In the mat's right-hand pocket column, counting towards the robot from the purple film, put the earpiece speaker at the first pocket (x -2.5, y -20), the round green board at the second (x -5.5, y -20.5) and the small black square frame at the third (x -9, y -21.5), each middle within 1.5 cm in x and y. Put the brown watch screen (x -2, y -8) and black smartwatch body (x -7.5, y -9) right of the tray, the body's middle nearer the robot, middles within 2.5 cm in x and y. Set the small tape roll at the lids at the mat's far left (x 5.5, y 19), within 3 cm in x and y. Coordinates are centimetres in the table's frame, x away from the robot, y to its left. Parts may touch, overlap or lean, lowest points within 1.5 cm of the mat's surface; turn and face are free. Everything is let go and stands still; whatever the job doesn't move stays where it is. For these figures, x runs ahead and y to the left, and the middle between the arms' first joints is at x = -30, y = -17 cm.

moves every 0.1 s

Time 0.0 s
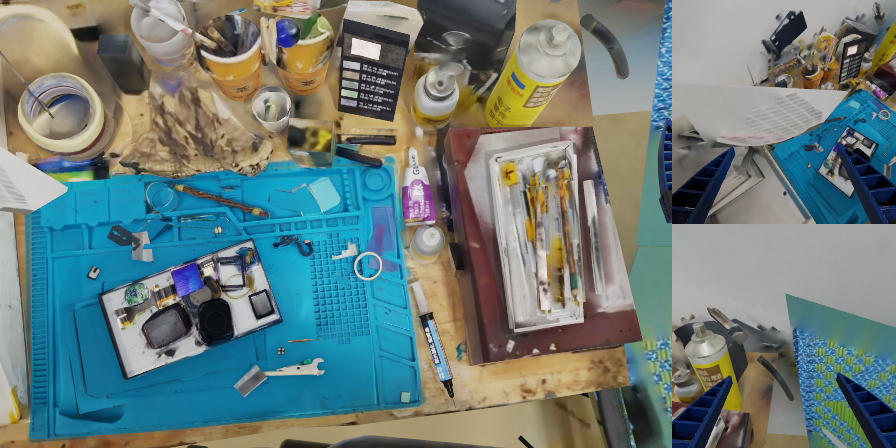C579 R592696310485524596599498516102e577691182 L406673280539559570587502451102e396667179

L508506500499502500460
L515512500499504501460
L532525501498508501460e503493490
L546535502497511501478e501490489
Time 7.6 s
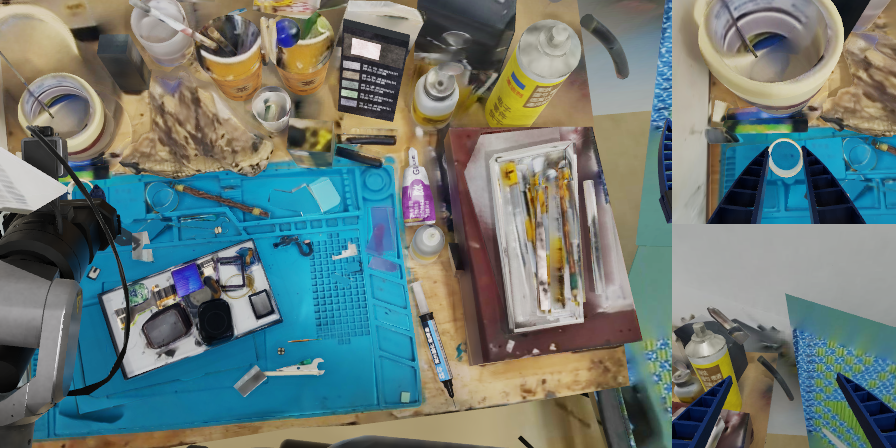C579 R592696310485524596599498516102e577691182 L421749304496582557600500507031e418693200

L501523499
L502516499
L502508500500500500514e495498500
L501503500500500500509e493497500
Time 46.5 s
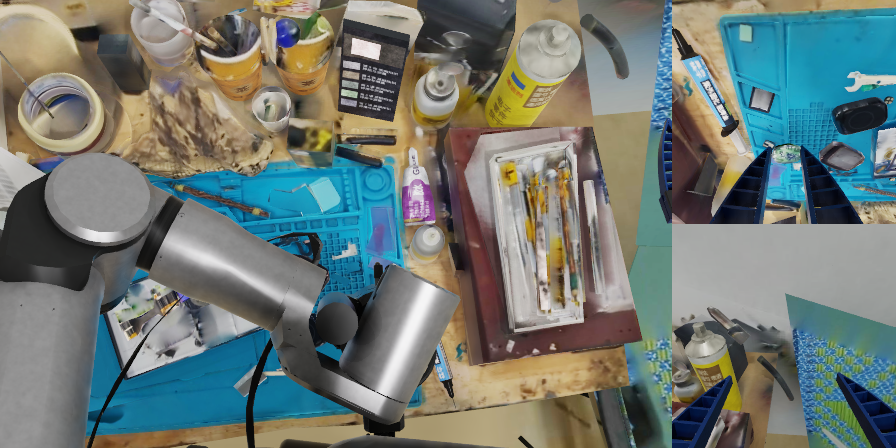C579 R592696310485524596599498516102e577691182 L510746267498598518400500492028e451660275

L523518500
L510527499e517499498
L499525499e512495501
L499515501
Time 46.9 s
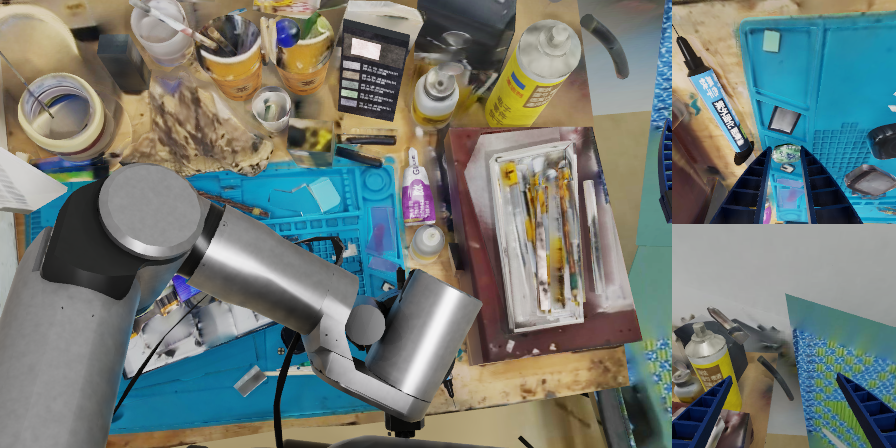C579 R592696310485524596599498516102e577691182 L515754267499598517400500492028e458660273

L499507500501501500514
L500503499500501500507
Le505493503
Le505493503
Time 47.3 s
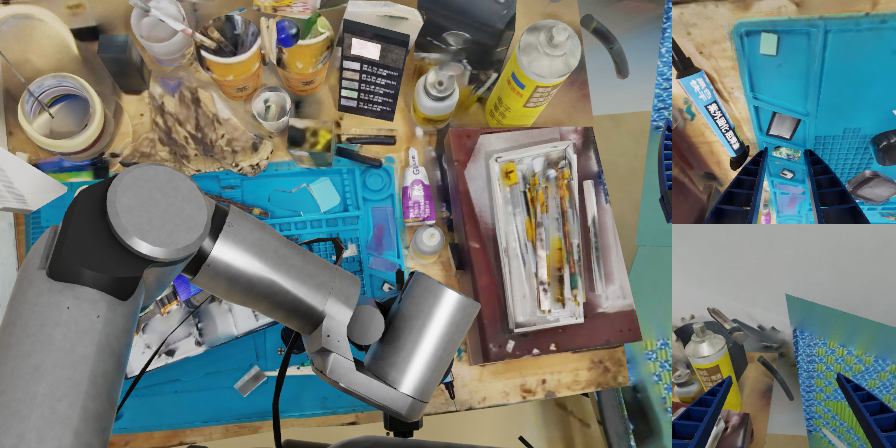C579 R592696310485524596599498516102e577691182 L514756266499599517400500493035e459660274

hold
hold
hold
L500493500
L500486500
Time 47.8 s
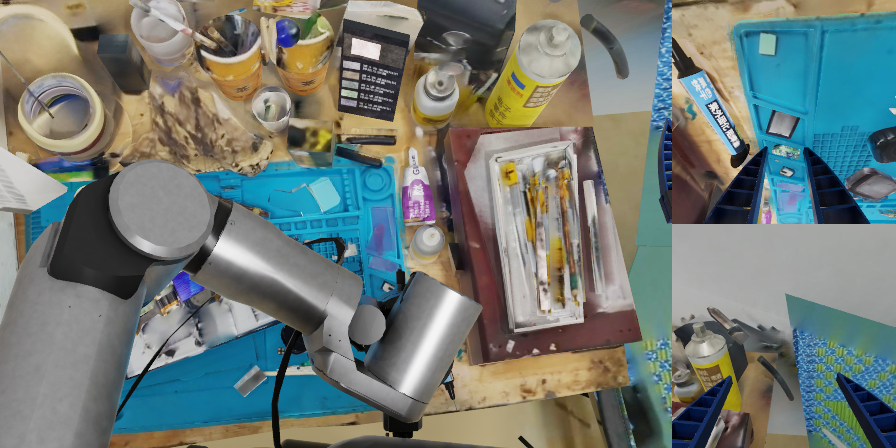C579 R592696310485524596599498516102e577691182 L514754266499599517400500493035e459657275

L494469503
L489456505e491463514
L483452508e485455515
L479454510
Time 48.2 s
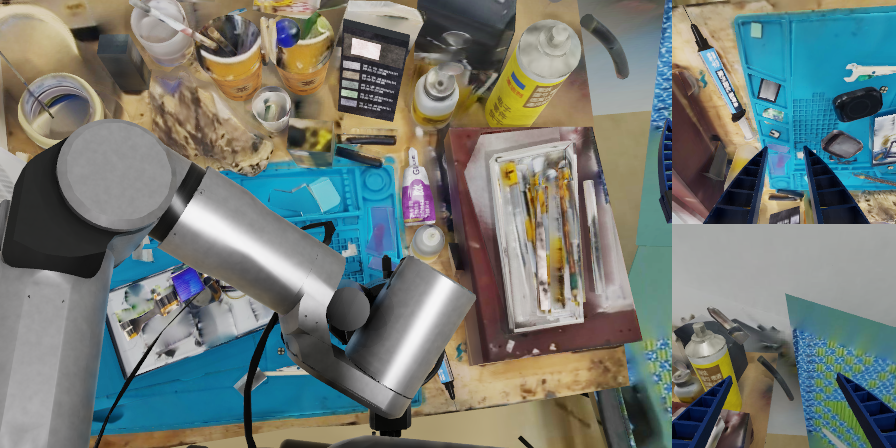C579 R592696310485524596599498516102e577691182 L509738268498599517400500493035e455645279

L482467508
L489479506
L495490503e500480502
L499496502e505484501
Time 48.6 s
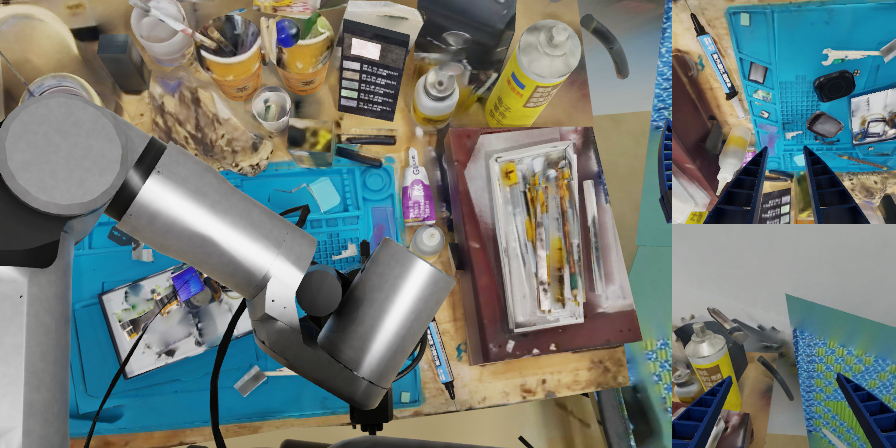C579 R592696310485524596599498516102e577691182 L505731270499599517400500493035e450637281

L499499502
hold
hold
hold
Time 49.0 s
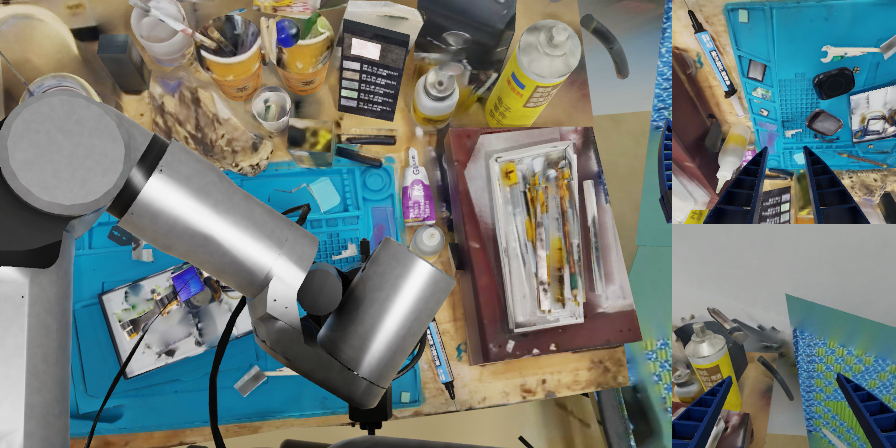C579 R592696310485524596599498516102e577691182 L505731270499598517400500493035e451635281

hold
hold
hold
hold
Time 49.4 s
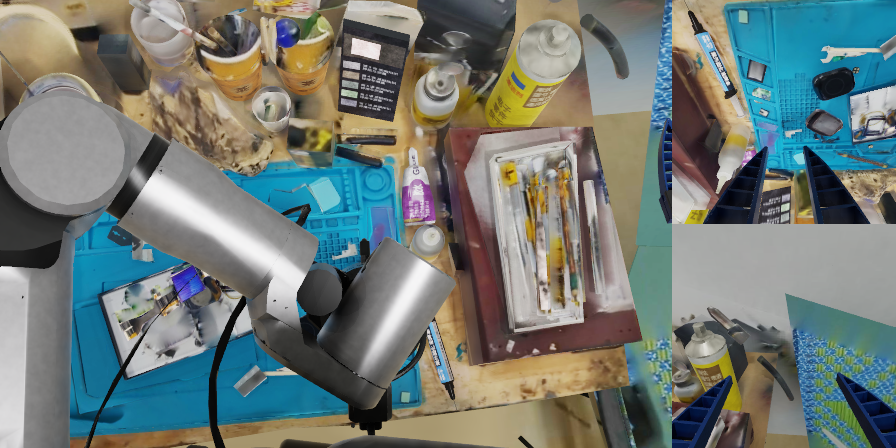C579 R592696310485524596599498516102e577691182 L505731270499598517400500493035e451635281

hold
hold
hold
hold
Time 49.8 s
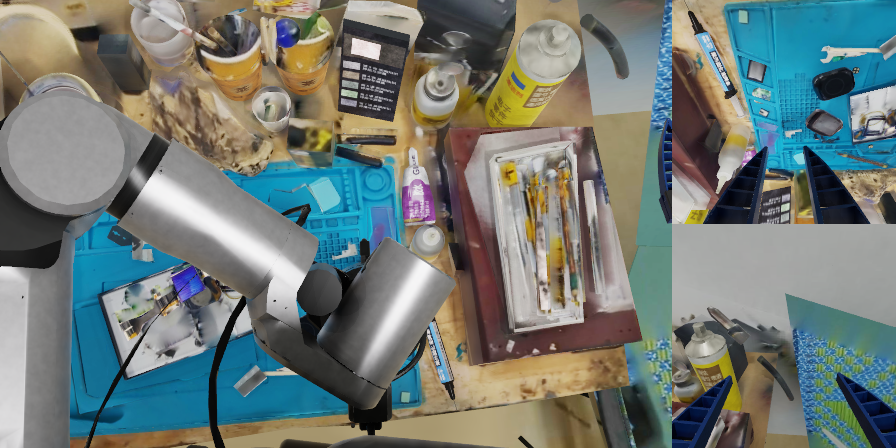C579 R592696310485524596599498516102e577691182 L505731270499598517400500493035e451635281

hold
hold
hold
hold
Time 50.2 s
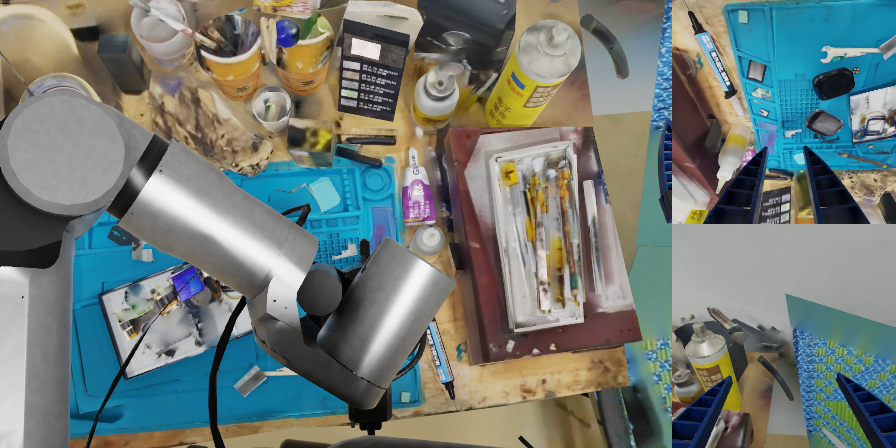C579 R592696310485524596599498516102e577691182 L505731270499598517400500493035e451635281

done
